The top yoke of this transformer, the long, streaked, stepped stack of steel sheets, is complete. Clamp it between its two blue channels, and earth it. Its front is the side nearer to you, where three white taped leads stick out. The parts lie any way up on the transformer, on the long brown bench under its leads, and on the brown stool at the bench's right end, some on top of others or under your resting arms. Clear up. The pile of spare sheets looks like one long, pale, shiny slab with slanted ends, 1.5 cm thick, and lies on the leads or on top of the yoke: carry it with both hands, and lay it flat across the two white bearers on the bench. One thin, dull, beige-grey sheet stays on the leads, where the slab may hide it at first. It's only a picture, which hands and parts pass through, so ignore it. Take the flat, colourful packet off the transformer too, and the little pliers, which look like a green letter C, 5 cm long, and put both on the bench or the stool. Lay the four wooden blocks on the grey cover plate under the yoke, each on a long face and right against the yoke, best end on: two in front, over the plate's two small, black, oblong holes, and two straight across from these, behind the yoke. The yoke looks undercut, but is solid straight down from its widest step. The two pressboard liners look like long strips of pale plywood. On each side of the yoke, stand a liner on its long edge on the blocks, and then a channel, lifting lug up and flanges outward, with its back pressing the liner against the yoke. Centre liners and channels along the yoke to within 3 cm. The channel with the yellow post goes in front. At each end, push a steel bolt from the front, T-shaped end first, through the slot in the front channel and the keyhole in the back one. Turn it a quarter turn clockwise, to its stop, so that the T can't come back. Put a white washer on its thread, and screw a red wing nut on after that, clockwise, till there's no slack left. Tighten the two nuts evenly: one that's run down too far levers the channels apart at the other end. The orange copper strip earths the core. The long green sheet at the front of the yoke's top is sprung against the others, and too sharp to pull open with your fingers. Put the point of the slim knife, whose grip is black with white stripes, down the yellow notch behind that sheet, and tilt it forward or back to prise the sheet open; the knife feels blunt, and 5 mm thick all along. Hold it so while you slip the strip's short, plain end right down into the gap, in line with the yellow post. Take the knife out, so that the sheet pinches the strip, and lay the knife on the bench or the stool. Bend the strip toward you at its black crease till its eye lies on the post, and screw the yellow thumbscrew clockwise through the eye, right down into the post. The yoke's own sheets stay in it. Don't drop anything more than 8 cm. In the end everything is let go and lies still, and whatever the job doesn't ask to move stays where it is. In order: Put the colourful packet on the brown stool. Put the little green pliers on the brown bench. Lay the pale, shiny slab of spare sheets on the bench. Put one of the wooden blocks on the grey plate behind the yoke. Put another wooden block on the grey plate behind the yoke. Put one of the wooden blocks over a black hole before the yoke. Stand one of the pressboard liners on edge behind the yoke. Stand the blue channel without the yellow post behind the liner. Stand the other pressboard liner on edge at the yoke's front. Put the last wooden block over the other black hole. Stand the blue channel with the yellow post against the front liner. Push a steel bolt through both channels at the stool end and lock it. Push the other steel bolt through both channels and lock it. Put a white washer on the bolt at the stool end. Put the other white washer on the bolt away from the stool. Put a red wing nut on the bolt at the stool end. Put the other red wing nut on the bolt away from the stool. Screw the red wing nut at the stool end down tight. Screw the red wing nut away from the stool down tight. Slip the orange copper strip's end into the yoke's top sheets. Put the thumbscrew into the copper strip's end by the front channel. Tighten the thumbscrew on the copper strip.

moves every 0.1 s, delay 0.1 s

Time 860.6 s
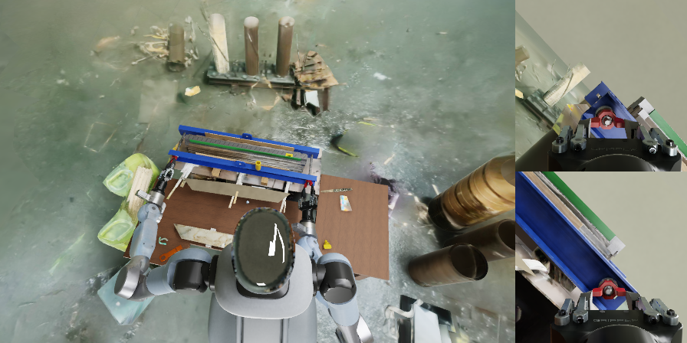C562 R555804385512500599571430492045e577785227 L383803422525498597569430481045e381771267

R500500500500500500490 L500500500500500500490
R500500501
hold
hold
R500500501500500502490 L500500500500500502490
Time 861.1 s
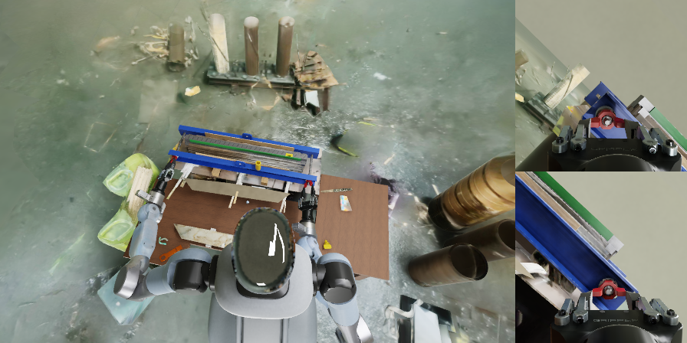C562 R555804385512500599572432491045e577785226 L383803422525498597570431480045e380770267

R500500501501500504490 L500500500501500504490
R500500501501500507490 L500500500502500507490
R500500501501500509490 L500500500503500509490
R500500500501500510490e507499503 L500500500503500509490
R500500500501500510490e510499503 L500500500503500509490
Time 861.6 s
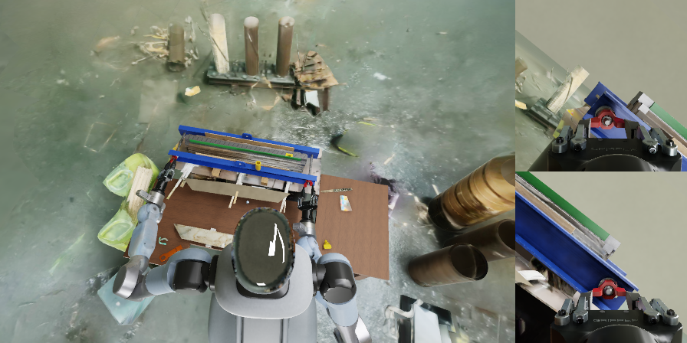C562 R555804385512500599579440490045e575785226 L383803422525498597577440479045e380770267

R500500501501499509490 L499500500503500509490
R500500501502500509490 L499501500502500509490
R500500500501500507490 L499501500502500508490
R500500500501500505490 L499501500501500506490
Re506499502
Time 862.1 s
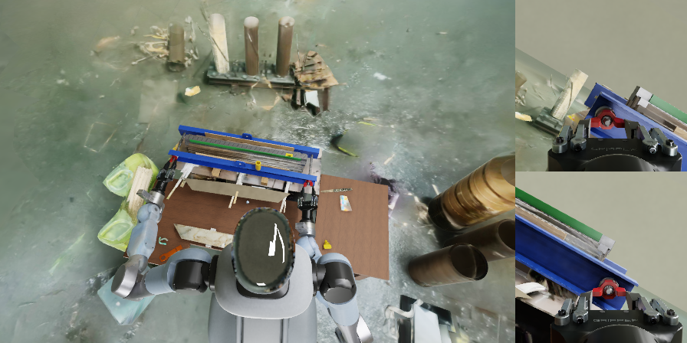C562 R555804386512500599587453489045e577785227 L383803422526498597585453476045e379769267

Re507499502
hold
hold
hold
R500499500500500500514 L499501500500500500514
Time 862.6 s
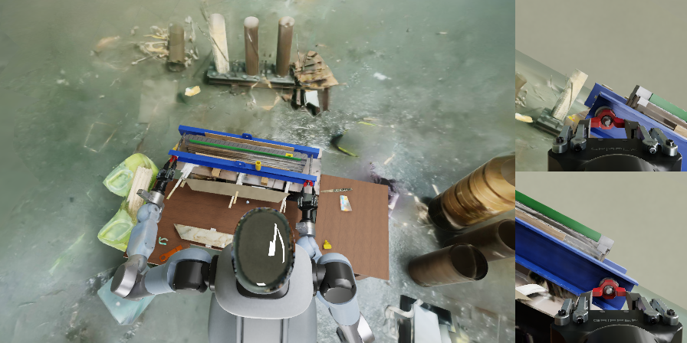C562 R555804386512500599588454489045e578785227 L383803422526498597586454476045e379768268

R500499500500500500512 L499500500500500500512
R500499500500500500510 L499500500500499500510
hold
R498499491 L498498491
R495500482 L495498482
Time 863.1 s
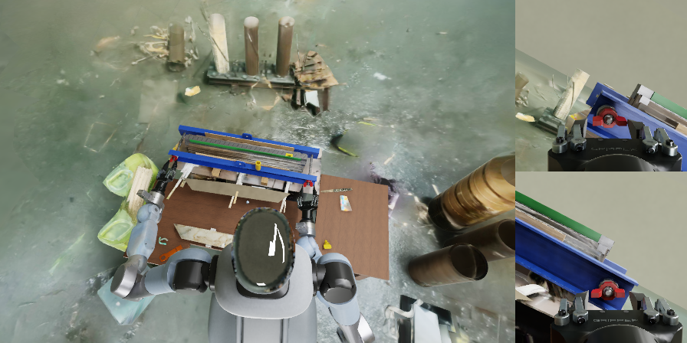C562 R555803385512500599588454489056e580783227 L383803422525499597586455477056e378767267

R498487476494493501500 L484485482496503501500
R503473476489487502500e555456477 L476472487493506502500
R516462488486483497475e575446491 L474467480491509507485
R517470499483479494475 L482482467489512510485
R525475508483479490482 L493503449488514515489e480446478
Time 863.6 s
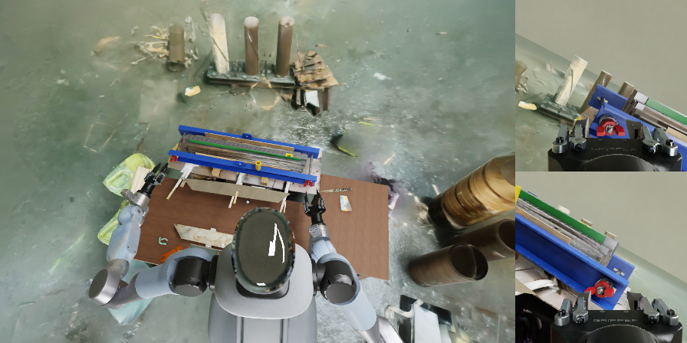C562 R558797377493519598587454516042e600767222 L374795411534511593586457474048e369751260

R527483512482480488495 L501517439488515518500e489455472
R529488514482481487500 L505525432487516519500
R530491514482481487500 L505521433487516519500
R533500514481482487500 L504519434488516519500
R535504517481482488500e537436560 L504518434488516519500
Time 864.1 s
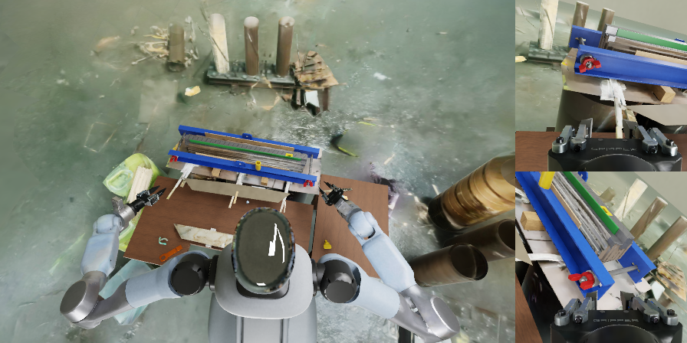C562 R569792381466555577563452562031e628738241 L376805380549546574587478456042e364730247

R533510516484485489500e528432560 L504518435488515519500
R531514514487488490500 L506517436489515518500e510485469
R526527509485487491500 L507518434489516518500
R529533510485486490500 L506517435488516518500
R536545511482485488500 L507517436488516518500
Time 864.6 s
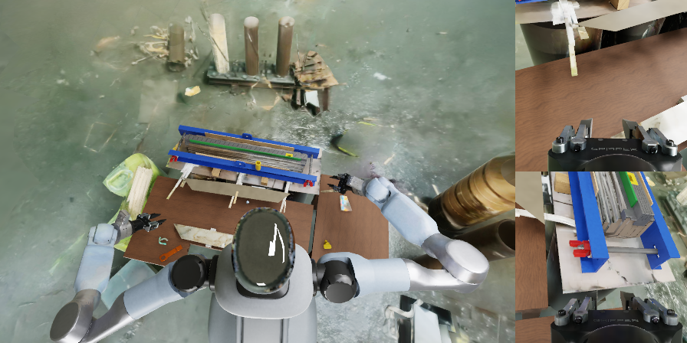C562 R579799388459578548533464587031e636703275 L378817346544577546576494436042e369721233

R536554510479483488500 L507518436489516518500
R535550514481483488500 L507516442490514516500
R533547514483485489500 L507513451491512514500
R527536510488489491500 L506508467494508509500
R521525509492492493500 L506504478496505505500e506498491
